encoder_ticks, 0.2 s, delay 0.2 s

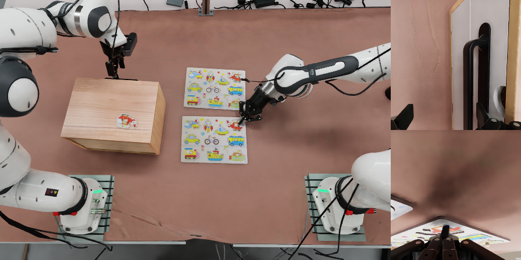R joints -33 60 57 -128 -6 142 69, 323 -153 17, -54 54 -64, -71 -70 1, 0. L joints -8 21 -6 -109 -1 109 81, 505 387 148, -36 3 -93, -93 8 36, 89. Camera -52 39 1041, 31 2 -95, 0 -100 -2
1674,2729,2699,589,1977,3665,2830,0,1961,2291,1977,813,2034,3290,2970,89

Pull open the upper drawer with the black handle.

1703,2759,2674,617,1970,3678,2823,0,1961,2308,1977,807,2034,3309,2970,88
